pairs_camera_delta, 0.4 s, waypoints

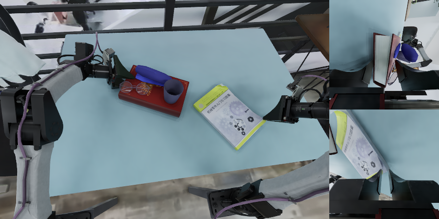R 444 34 645, -45 -3 89, 87 20 44, 21. L -163 -132 686, 85 -4 52, 48 -34 -81, 71. Camera 616, 6 -43 -90

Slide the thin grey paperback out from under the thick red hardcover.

R: position x=-1 y=+2 z=-21 rotation rx=+0.7 ry=-1.0 rz=+0.5 grip=+15 | L: position x=-5 y=-1 z=-1 rotation rx=+2.8 ry=-4.6 rz=-0.3 grip=+6
